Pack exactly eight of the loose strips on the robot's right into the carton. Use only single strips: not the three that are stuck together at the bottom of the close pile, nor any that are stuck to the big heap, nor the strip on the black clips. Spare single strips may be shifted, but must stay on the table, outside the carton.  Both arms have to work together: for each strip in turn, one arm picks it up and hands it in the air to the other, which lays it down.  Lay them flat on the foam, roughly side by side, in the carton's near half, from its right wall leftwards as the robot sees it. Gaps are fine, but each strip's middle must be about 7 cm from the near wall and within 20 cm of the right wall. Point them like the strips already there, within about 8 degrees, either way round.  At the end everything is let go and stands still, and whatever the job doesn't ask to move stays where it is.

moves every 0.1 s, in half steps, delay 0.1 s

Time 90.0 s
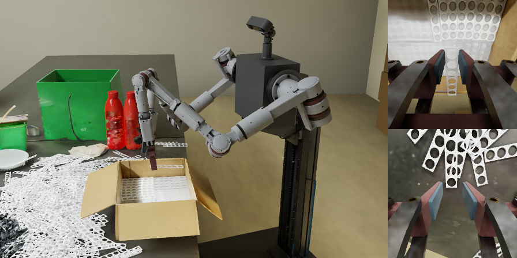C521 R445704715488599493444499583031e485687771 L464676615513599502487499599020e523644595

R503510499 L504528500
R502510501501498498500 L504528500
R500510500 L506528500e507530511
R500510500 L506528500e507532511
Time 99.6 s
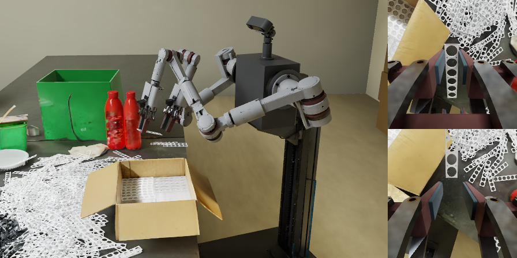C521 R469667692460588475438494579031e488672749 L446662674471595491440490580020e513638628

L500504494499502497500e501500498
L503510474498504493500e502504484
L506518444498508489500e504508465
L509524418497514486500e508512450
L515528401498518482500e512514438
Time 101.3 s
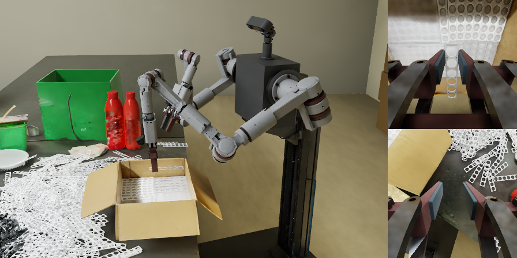C521 R469667692460588475438495579031e488672749 L466674609507600503487498599020e527644587

hold
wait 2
R487500501497508497500e500500500
R454502504492528488500e499500502
R414510513486550480500e499502502
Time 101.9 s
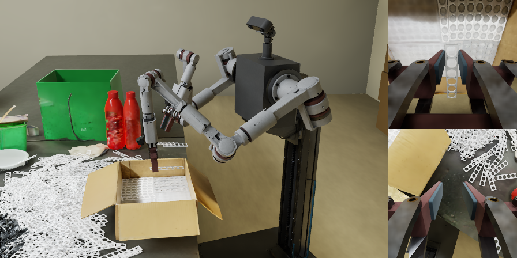C521 R467666692461589475443498582031e488672749 L466674609508600503488498599020e527644587

R383522527484570475500e500504504
R365544548485584471500e500504504
R361570570488588468500e500504506
R372592587495588468500e499504508
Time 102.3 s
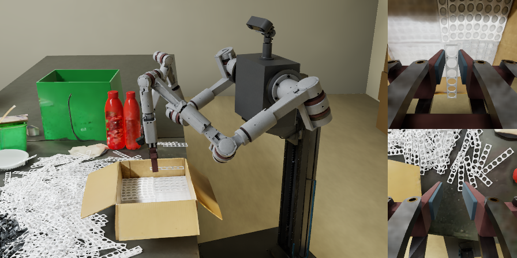C521 R440673700467593485498515599031e488673750 L466674609508600503488498599020e527644587

R393608599503584469500e497502508
R422612597506574472500e497502508
R450604588508560477500e499504508
R472582569509542482500e498502506
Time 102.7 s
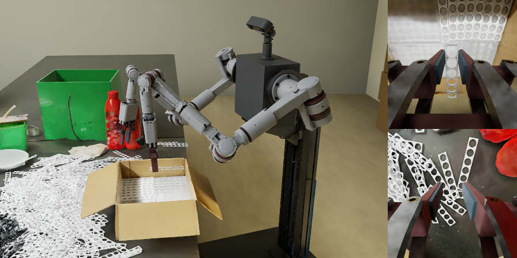C521 R418696721483599503558508581031e487673752 L466674609508600503488498599020e527644587

R488548538506522489500e499500502
R498518512501508496500e500500500
R501504503
hold
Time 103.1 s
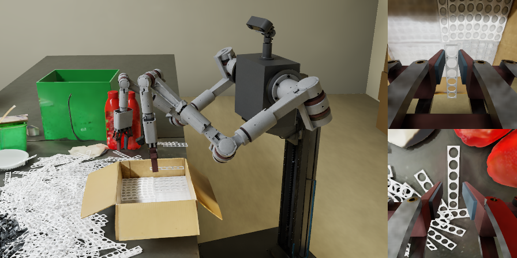C521 R415705729491599509571501571031e487674753 L466674609508600503488498599020e527644587

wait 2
R500504500 L502512501
R501508498 L504524501
R503510499 L504528500
R502510501e488510521 L504528500
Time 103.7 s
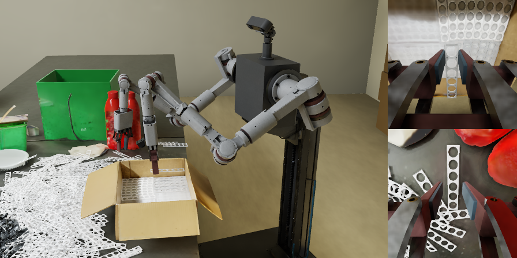C521 R416706729491599509571500571031e487675753 L466677609508600504488497599020e528647587

R502510501e484510526 L506528500e508532507
R498510506 L506528500e507532509
R500510500 L506528502
R500510500 L504526501
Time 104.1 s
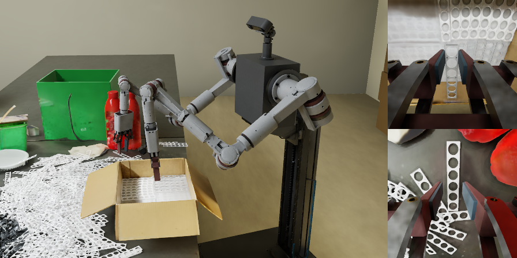C521 R416708729491599508571501571031e486677756 L468683609508600503487498599020e530652587

R500508500e490506515 L504526500
R503508499e489506519 L506526500
R499508504 L506528500
R499508502 L504528500
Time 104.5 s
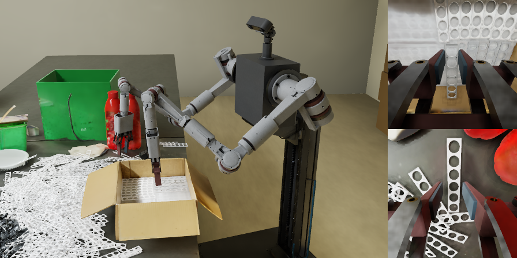C521 R416710728490599508571501571031e485678758 L468689609508600504487497599020e532656587

R500508500 L504528500
R500510500 L506528500
R500508500e490504515 L506528500
R500508500e489504517 L504526500
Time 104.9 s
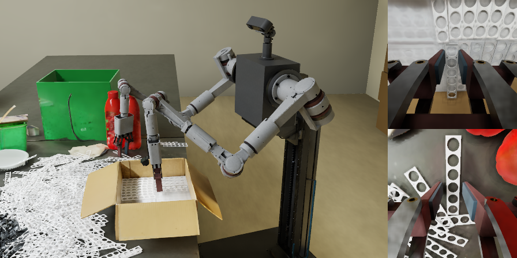C521 R416711728491599508571501571031e486679759 L469695609508600504487497599020e534660586

R498504506502502501485 L503514499500500500509
R499500502502502501485 L502504501500500500509
R500502500500500500490 L502500501500500500507
R501504498
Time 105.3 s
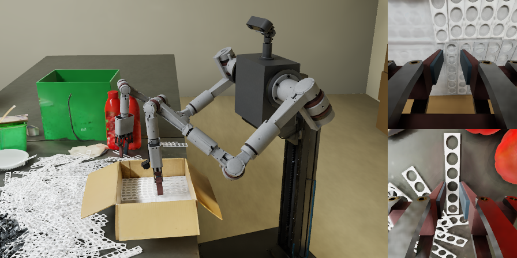C521 R416711729491599509571501570020e484679761 L470697609508600504487497599027e535662586

hold
hold
R500502500501500498507
R500500500 L496488499
L492478499
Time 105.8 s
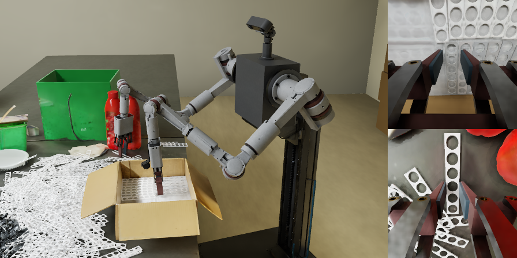C521 R416711729491599509571500570020e484679761 L470697609508600504487497599028e535661586

R502498501 L489474500
L489472500
L494480500
Re491502514 L494482500
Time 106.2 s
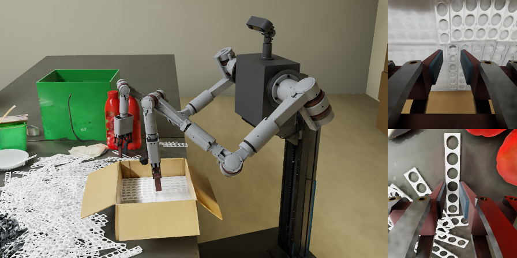C521 R416711728491599509571500570020e484679761 L468692608508600503487498599028e533658586

R500498500e490502515 L494480500
R497496503 L494478500
L494480500
L494484500
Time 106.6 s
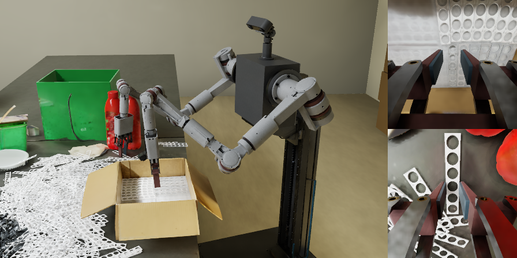C521 R416712729491599509571500570020e483679762 L467688608508600503487498599028e531655587

L494486500e491498512
R502498501 L496488499e493500512
R502486501 L497482501502500501507
R500476500 L500474500500500500507
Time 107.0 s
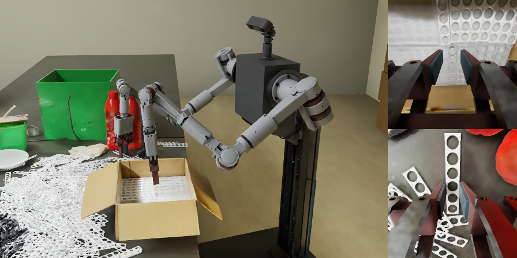C521 R416711729492599509571500570020e483678763 L466685608508600503487498599029e529653589

R498472499e483488506 L500472500
R498472499e482488508 L497472501
R497478501 L497480501
R500490500 L499490502
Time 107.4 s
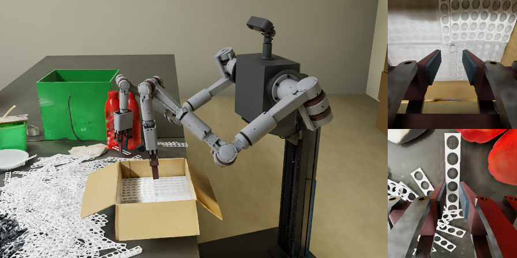C521 R416706729492599509571500570020e480676763 L466680608508600503487498599034e528650589

hold
Le500508506
Le500508506
hold
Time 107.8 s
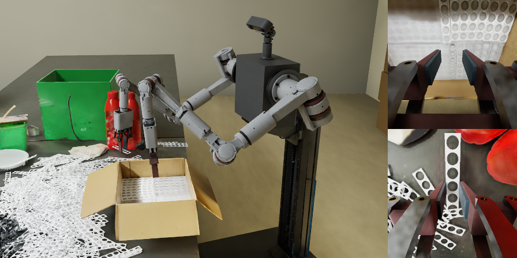C521 R416705729492599509571500570020e480676763 L466678608508600503487498599034e527650590

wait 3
L499500502e499502502
L498498510499496502500e498500506
L496496522497490501500e493498512
L494492534496486500500e487494523
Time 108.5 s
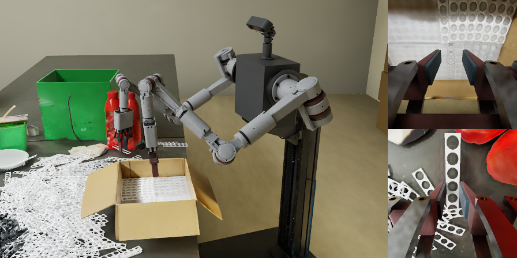C521 R416705729492599509571500570020e480676763 L466678610507600503484498599034e527650591

L492488546494484500500e483492528
L493488555493480502500e481490534
L493484559492478504500e480492537
L493482566492476504500e478488541
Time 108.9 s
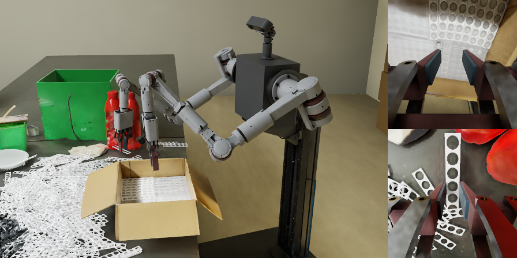C521 R416705729492599509571500570020e480676763 L464676620507600499469503595034e523648597

L495480571492474504500e477486545
L496480573492472505500e478486547
L498478576491472507500e479484550
L499476577491472507500e481482551
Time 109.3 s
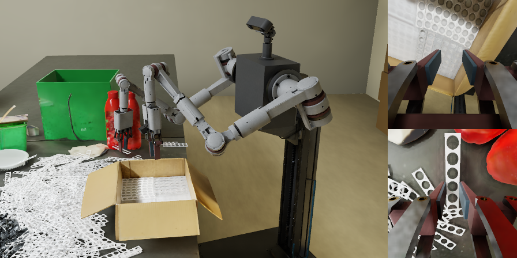C521 R416705729492599509571500570020e480676763 L464672635504600494449507586034e519646607

L500474575492472510500e481482551
L503474572492472510500e484484549
L506476570492474510500e486482548
L505478566494476511500e488484545
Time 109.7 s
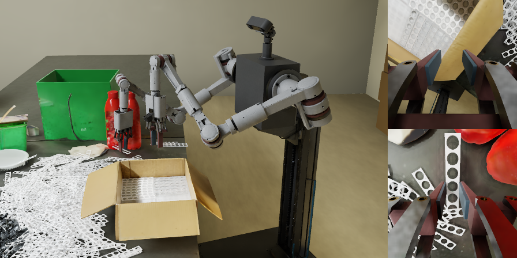C521 R416705729492599509571500570020e480676763 L464667651499599488430508571034e515642617

L506478558496478511500e491486541
L508480552497480509500e492488538
L507484545497482509500e494488534
L506486536497486508500e495490526
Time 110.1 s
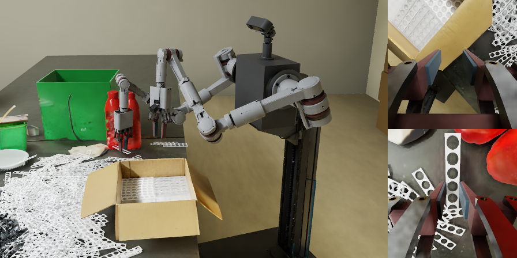C521 R416705729492599509571500570020e480676763 L466663662494598484418505557034e513639625

L506490525498490506500e498492518
L503494514499494504500e498496510
L500498506e500498504
L499498502
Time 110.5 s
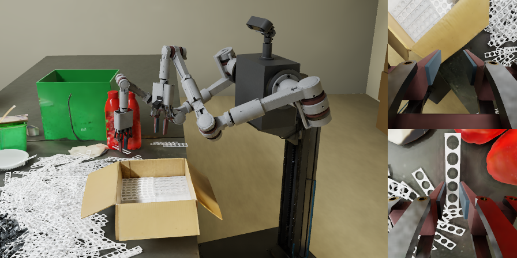C521 R416705729492599509571500570020e480676763 L466661667492598482414503551034e513638629

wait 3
R502498494499496502500e503502499
R508486477497484503500e504502495
R519474456494468504500e508500490
R530462436493454508500e511502487
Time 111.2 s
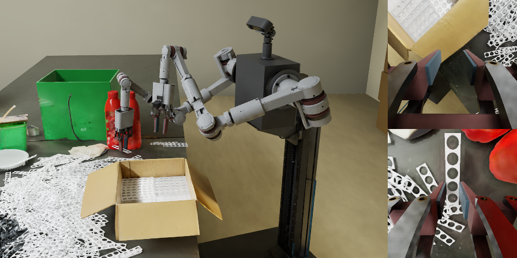C521 R417703725489599506565502576020e480676762 L466661667492598482414502551034e513637629

R544452422491442512500e514502484
R558444413491432514500e515504482
R573440407491424518500e518502481
R585440408492418521500e520504480
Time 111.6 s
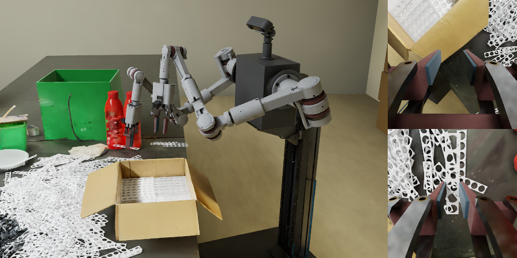C521 R428692708481598492521512597020e483676759 L466661667492598482414502551034e513637629

R596440412494416521500e519502477
R604442419495416524500e519500477
R607450431497418525500e518500479
R604456445500426523500e518500481
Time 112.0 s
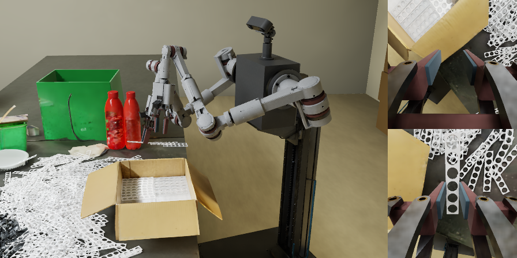C521 R450679689475593473455513588020e487676754 L466661667492598482414502551034e513637629

R597464457500434523500e514500484
R583472467499446521500e513500488
R561482478501460515500e510500491
R536490490501478509500e505498493
